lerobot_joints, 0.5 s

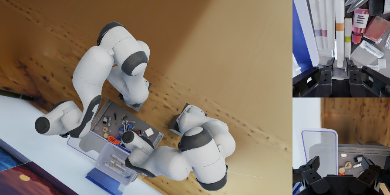R joints -9 -24 -17 -153 -8 129 26, 347 -400 225, 0 0 -100, -100 1 0, 85. L joints 14 14 -53 -152 62 142 -50, 309 11 38, 21 30 -93, -98 2 -22, 22. Camera 139 -35 1259, -14 -8 -99, -49 87 0
{"right_j1.pos": -9.2, "right_j2.pos": -24.3, "right_j3.pos": -17.0, "right_j4.pos": -152.8, "right_j5.pos": -8.5, "right_j6.pos": 129.2, "right_j7.pos": 25.6, "right_grip.pos": 100, "left_j1.pos": 14.4, "left_j2.pos": 14.4, "left_j3.pos": -53.0, "left_j4.pos": -152.1, "left_j5.pos": 62.0, "left_j6.pos": 141.7, "left_j7.pos": -50.1, "left_grip.pos": 26}

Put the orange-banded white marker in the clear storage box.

{"right_j1.pos": -9.2, "right_j2.pos": -24.3, "right_j3.pos": -17.0, "right_j4.pos": -152.8, "right_j5.pos": -8.5, "right_j6.pos": 129.2, "right_j7.pos": 25.7, "right_grip.pos": 100, "left_j1.pos": 14.4, "left_j2.pos": 14.4, "left_j3.pos": -53.1, "left_j4.pos": -152.1, "left_j5.pos": 62.2, "left_j6.pos": 141.6, "left_j7.pos": -50.3, "left_grip.pos": 0}
